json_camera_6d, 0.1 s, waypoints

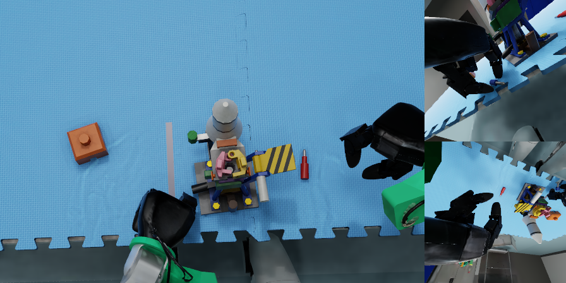R 221 36 883, -32 45 83, -78 -62 4, 14, tips -2 72 132, -2 94 130, -43 38 56. L -77 140 1026, -27 4 96, -65 73 -21, 23, tips 11 -71 132, 9 -98 133, -37 -38 67. Camera 1040, 0 -29 -96
{"right": {"position": [0.221, 0.036, 0.883], "rotation": [-0.534, 0.643, -0.549, -0.783, -0.621, 0.035], "gripper": 0.014, "thumb": [-0.002, 0.072, 0.132], "index": [-0.002, 0.094, 0.130], "middle": [-0.043, 0.038, 0.056]}, "left": {"position": [-0.077, 0.140, 1.026], "rotation": [0.712, 0.682, 0.168, -0.650, 0.731, -0.208], "gripper": 0.023, "thumb": [0.011, -0.071, 0.132], "index": [0.009, -0.098, 0.133], "middle": [-0.037, -0.038, 0.067]}}

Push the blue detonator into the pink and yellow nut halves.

{"right": {"position": [0.222, 0.033, 0.880], "rotation": [-0.535, 0.646, -0.545, -0.777, -0.630, 0.016], "gripper": 0.021, "thumb": [-0.002, 0.073, 0.132], "index": [-0.002, 0.093, 0.130], "middle": [-0.043, 0.038, 0.056]}, "left": {"position": [-0.077, 0.140, 1.026], "rotation": [0.716, 0.679, 0.163, -0.645, 0.732, -0.219], "gripper": 0.000, "thumb": [0.011, -0.076, 0.131], "index": [0.010, -0.095, 0.132], "middle": [-0.037, -0.038, 0.067]}}
